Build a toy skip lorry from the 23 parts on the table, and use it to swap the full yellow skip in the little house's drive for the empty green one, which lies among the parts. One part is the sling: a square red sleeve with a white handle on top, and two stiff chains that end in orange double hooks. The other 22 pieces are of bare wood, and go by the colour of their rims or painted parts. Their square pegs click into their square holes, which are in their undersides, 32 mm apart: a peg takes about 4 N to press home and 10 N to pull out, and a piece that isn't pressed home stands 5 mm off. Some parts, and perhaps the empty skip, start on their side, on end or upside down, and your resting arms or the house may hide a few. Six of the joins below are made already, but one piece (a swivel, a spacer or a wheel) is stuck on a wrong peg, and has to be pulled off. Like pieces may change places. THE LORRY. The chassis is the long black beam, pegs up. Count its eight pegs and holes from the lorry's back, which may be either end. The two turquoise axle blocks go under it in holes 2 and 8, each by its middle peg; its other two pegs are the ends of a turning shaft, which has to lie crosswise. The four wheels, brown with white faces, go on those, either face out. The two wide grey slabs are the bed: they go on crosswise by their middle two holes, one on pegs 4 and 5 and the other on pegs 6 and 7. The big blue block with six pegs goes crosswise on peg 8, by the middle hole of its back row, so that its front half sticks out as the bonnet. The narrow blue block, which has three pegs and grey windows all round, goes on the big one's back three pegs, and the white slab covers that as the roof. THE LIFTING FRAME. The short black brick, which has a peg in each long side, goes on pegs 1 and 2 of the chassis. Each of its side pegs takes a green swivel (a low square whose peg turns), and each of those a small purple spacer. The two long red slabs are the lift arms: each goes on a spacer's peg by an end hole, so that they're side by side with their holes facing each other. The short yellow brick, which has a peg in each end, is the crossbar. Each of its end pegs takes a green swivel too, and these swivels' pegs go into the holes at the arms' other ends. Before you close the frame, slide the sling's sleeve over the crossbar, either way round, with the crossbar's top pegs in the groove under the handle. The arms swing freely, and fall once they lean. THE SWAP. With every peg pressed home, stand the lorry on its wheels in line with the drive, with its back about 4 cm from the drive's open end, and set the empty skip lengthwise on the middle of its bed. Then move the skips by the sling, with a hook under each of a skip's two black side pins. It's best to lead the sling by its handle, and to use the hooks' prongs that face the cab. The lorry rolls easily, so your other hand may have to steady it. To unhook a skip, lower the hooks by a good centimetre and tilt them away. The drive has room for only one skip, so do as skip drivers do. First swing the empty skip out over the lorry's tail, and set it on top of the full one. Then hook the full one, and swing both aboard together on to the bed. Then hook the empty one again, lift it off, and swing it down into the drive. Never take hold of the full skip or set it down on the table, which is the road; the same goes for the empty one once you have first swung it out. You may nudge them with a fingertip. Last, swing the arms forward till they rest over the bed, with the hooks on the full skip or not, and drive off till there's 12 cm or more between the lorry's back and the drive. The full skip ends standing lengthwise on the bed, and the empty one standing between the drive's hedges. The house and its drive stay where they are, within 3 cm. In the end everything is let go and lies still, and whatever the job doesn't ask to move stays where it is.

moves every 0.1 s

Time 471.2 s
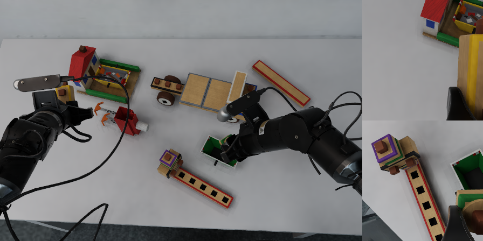C565 R517669311454586520576527559030 L427663334491575566600505507031

R477465494508494513490 L527473493510522510490
R477465493508494513490 L526473492511522510490
R478464493508494513490 L526473491511522510490
R479463492507494514490 L526473490511521510490
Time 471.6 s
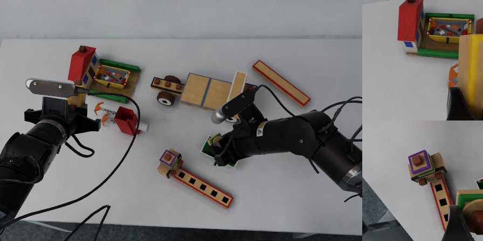C565 R511661308443579522569532565030 L435656331500568574597516484031

R480462491507494514490 L526473488512521510490
R480461491508494514490 L525473487512521509490
R481460490508494514490 L524473486513520509490
R482460490508494514490 L524474485513520509490
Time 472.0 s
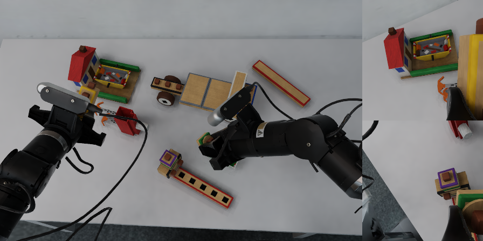C565 R505652305432570522560536571030 L442649327511559580589530465031

R483459488508494514490 L524474483513520508490
R484458488508495514490 L522474483514520509490
R486457487508495514490 L521474482515520510490
R487457486508495514490 L521475480515519509490
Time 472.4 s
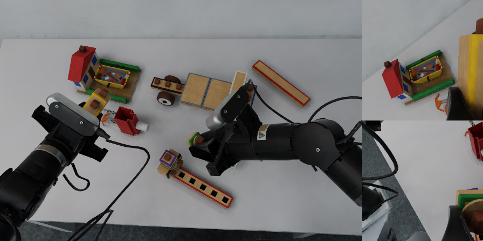C565 R500642302423560522551538577030 L449642321523550583575546452031

R488456485508494514490 L520475479515519508490
R488456485508494514490 L519475479515518508490
R489457485508495515490 L519477478516518509490
R490459485507495515490 L519479478516518508490
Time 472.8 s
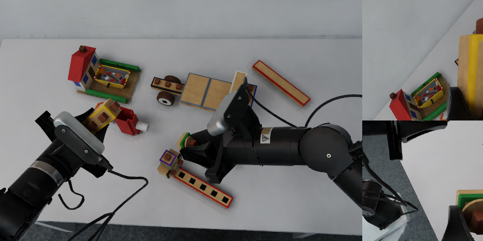C565 R496632297415548520541538583030 L455637315535540584558561446031

R490465488506496513490 L518484479515518509490
R489471491504497512490 L519489480514519510490
R488484498502499509490 L521498484511517509490
R488494503500500506490 L522505488508515508490
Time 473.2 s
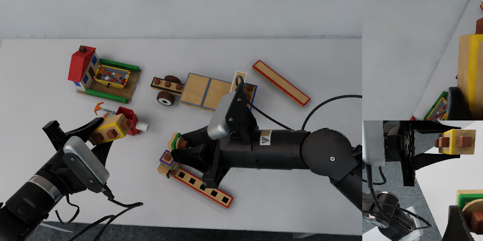C565 R492626295410539519535540585030 L460635309547534582539575446031

R489502506499501503490 L520507491505512506490
R491506506498501502490 L515504494504509504490
R492506505 L513502496503507503490
R492504504499501502490 L512501496502505502490
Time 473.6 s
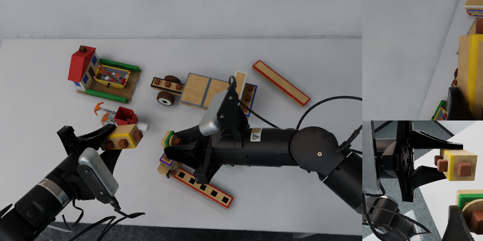C565 R489629297410538519535542584030 L464638307552534578529579446031

R492503504 L511500496502504501490
R493503504499501501490 L510500497501503501490
R493503503 L509501498501503501490
R493503503499500501490 L508503498500503501490
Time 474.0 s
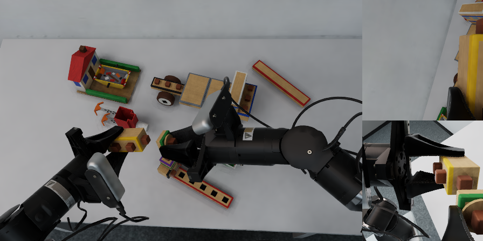C565 R487631298410539519536543583030 L467639306554534577524581447031

R495501503 L507502498
R497499502 L505500498
R498497501 L504499499
R499497500 L502499499
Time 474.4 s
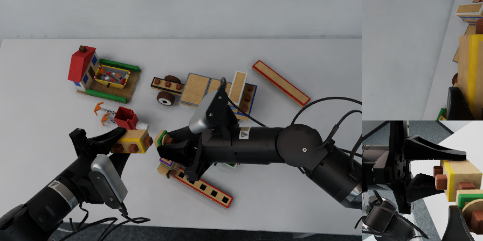C565 R486632299410539518535543583030 L468639306555534576523582447031

R499497500 L502499499
R499497500 L503498499
L503497499
L502498499
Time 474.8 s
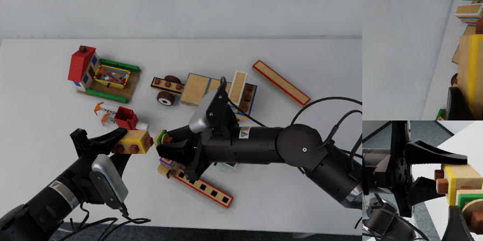C565 R486632299409538518535543583030 L468640306555534576523581446031

L501498499
L501498500
L500498500
hold
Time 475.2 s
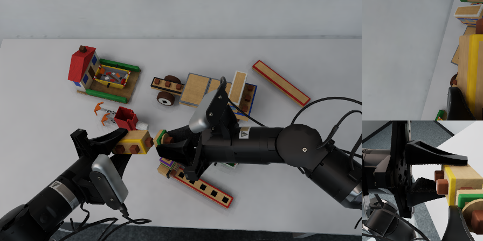C565 R486632299409538518535543583030 L469640305556534576524581446031

hold
hold
hold
hold
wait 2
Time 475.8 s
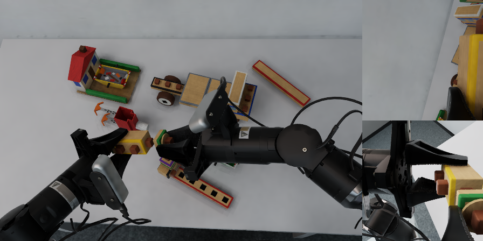C565 R486632299409538518535543583030 L469639305556534576523581446031

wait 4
R498501500499501500490
R495502500
R493503501498500499490
R493504502
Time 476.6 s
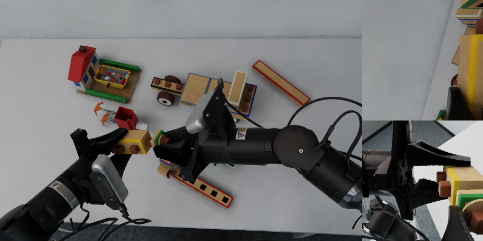C565 R484632299409538518535544583030 L469639305556534576523581446031

R494504502
R495503501
R496503501
R496502502
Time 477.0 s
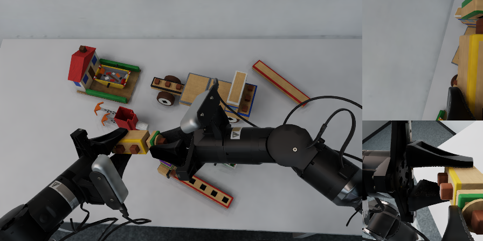C565 R483633299409539518535544582030 L469639305556534576523581446031

R498502502
R498502502
R499502501
R499502501
R499502501
R499502501
R499502501
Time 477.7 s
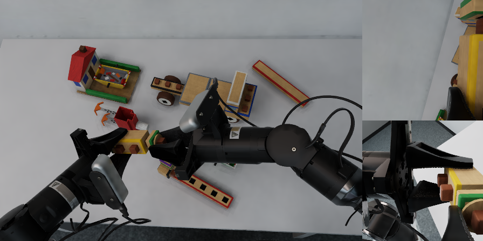C565 R483632299409539518535544582030 L469639306555534576523581446031

R499502501
R499502501
hold
hold
hold
R501501500
R502501500
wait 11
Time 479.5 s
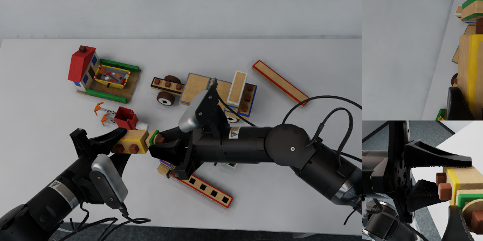C565 R483633299410539518536544582030 L468639306555534576523581446031

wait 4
R500499499
R501498500
R501498500
R501498501
R501498501
R501498501
R501498501
R501498501
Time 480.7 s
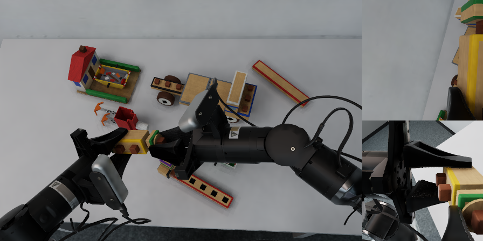C565 R483633299410539518535544582030 L469639306556534576523581447031

R501498501
R501498501
hold
R499501501500501499490 L501498500501501500490
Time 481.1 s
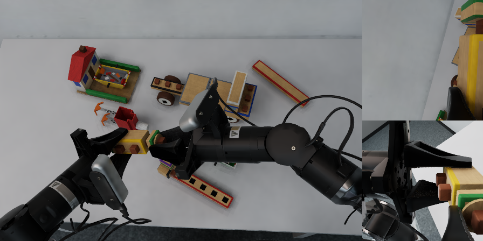C565 R483633299410539518535545582030 L469639305556534576524581446031

R498502501 L503496499
R497504500499500499490 L504494499502502499490
R496505500 L505493499502502498490
R495507500 L506491499503503498490
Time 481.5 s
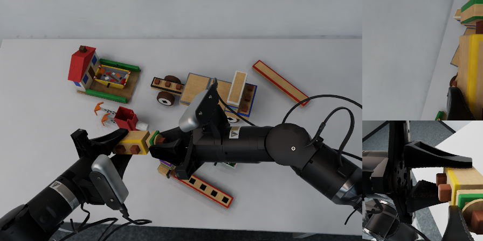C565 R483633299410540517535545582030 L469639305556534575524581446031

R494509500499499499490 L507489498503503497490
R494510501 L508487498504504497490
R493512502498500498490 L508486498504504496490
R493514502498500497490 L509485498504504496490
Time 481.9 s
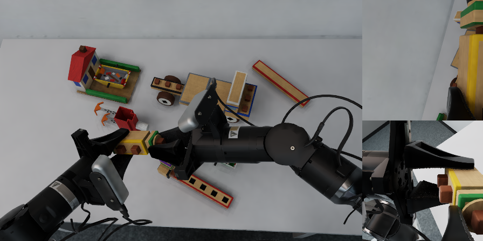C565 R482633299410539517535545582030 L470639305557534575524581446031

R492515502498500497490 L510483498504505495490
R492516501498500497490 L512481497505505494490
R491517501497500497490 L513479496506506494490
R491518502497500497490 L514477496506506493490
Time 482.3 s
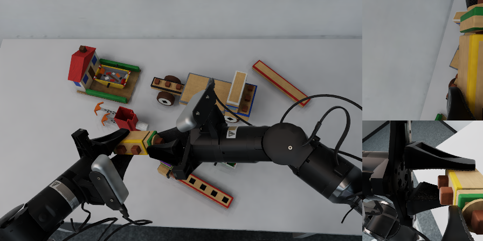C565 R482633299410539517535545582030 L470639305557534575524580445031

R490520501497499497490 L515475496507507493490
R491520501497499496490 L515475496507506493490
R492519501498499496490 L515475496507506493490
R492518500498499497490 L515475495506507492490
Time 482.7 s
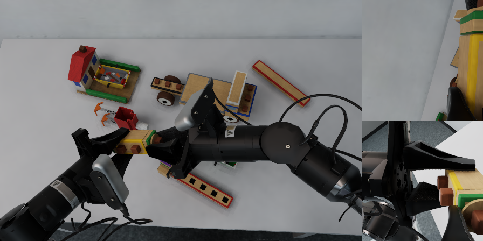C565 R481634299410540517535545582030 L469639305557534575524581446031

R492518499497499497490 L515475494506507492490
R493519499497499497490 L515475494507507493490
R493518499497499497490 L516475494507507492490
R493518499497499497490 L516475494507507492490
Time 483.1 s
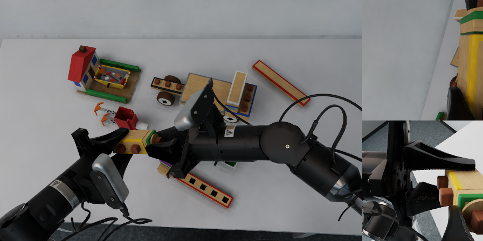C565 R481634300410540517535545582030 L469639306556534575524581446031

R493518499497499497490 L516475494506507492490
R493518499497499497490 L516475494506507492490
R493519498497499496490 L516475494506507492490
R497508499498500499490 L508488497503504496490
